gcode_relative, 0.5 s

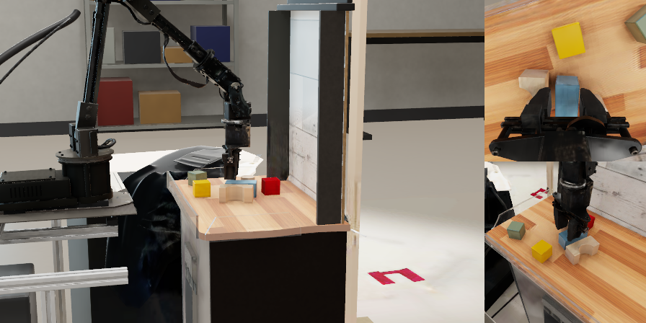R 275 30 51, -1 0 -100, 29 96 0, 34. Camera -47 -1340 357, 24 95 -20, 97 -24 -1

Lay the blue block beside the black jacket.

G91 G1 X3.9 Y-1.8 Z-8.8 A0.0 B0.0 C0.0 S33.2
